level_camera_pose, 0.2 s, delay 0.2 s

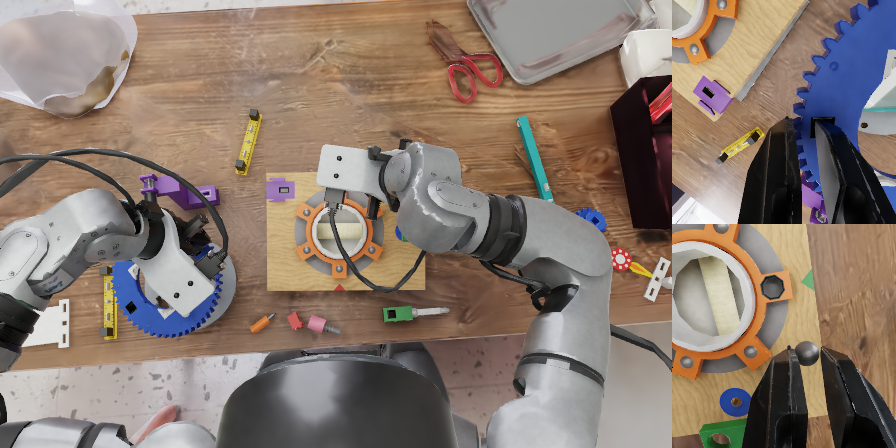R 45 601 210, -25 92 29, 16 -26 95, 13. L -170 579 120, 29 95 11, -76 29 -58, 12. Camera 737, 0 97 24, 100 0 0
R511650303475592529516474595013 L458645280529595511424529442012

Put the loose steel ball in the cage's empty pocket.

R505652300489596526504474597000 L458645280529595511424529442000
